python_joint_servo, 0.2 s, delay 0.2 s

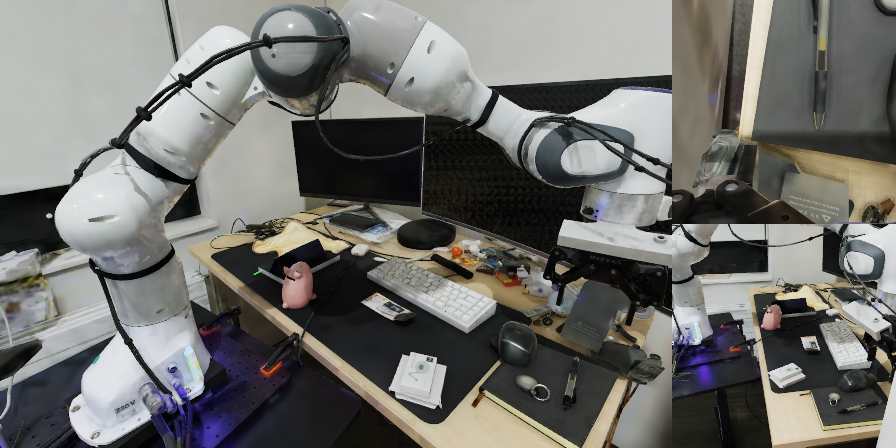R joints -42 43 -19 -78 16 121 -61, 412 -610 135, 0 0 -100, 7 100 0, 88. Camera -214 -557 488, 75 56 -35, 59 -81 -4
arm.servo_j([-0.732, 0.756, -0.334, -1.368, 0.273, 2.106, -1.069])
arm.gripper.move(0.088)

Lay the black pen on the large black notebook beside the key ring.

arm.servo_j([-0.720, 0.746, -0.344, -1.378, 0.273, 2.100, -1.064])
